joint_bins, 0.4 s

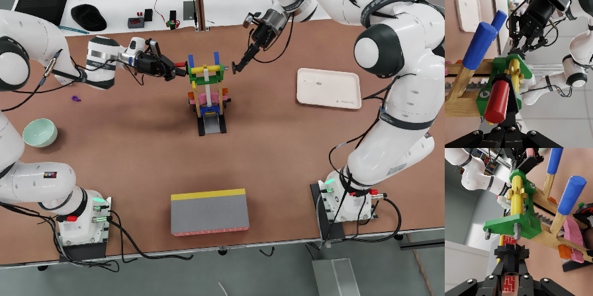R joints 18 21 1 -103 56 88 -68, 419 -131 291, -60 66 -44, 61 3 -79, 21. L joints -1 23 -21 -120 -82 96 51, 413 88 291, -37 -93 -1, -1 0 100, 0. Camera -264 -18 1050, 42 -2 -91, -8 -100 -1

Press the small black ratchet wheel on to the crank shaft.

126 129 130 129 127 127 129 1 128 128 128 128 128 128 128 0
